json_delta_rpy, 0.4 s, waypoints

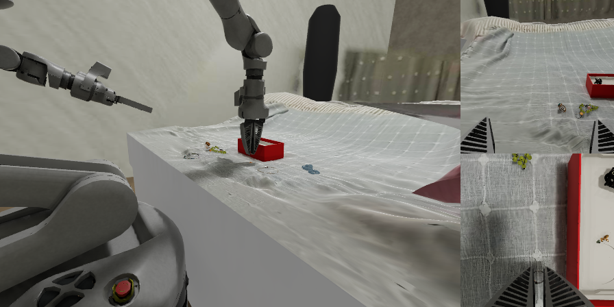R 606 -57 41, 0 4 -100, 100 -7 0, 11. L 337 273 180, 92 2 -38, 1 -100 -4, 119. Camera 119 -655 221, 54 81 -24, 83 -56 0

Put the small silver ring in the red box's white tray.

{"right": {"position": {"x": 32.5, "y": 30.5, "z": 53.3}, "rotation": {"roll": 2.3, "pitch": -8.2, "yaw": -0.5}, "grip": 0.07}}
